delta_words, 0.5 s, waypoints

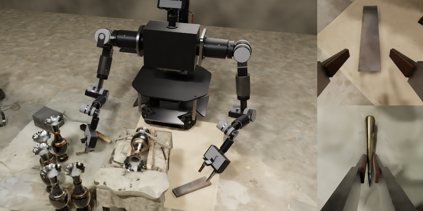R -468 1409 1538, -32 94 -12, -35 0 94, 11. L 261 1355 1274, -53 81 -26, -44 0 90, 74. Camera 1426, 0 56 83, 100 0 0

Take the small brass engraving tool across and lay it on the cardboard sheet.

R right 53 up 35 away 3 ccw 18 close 11 L left 38 up 20 away 50 cw 7 tipright 1 close 33
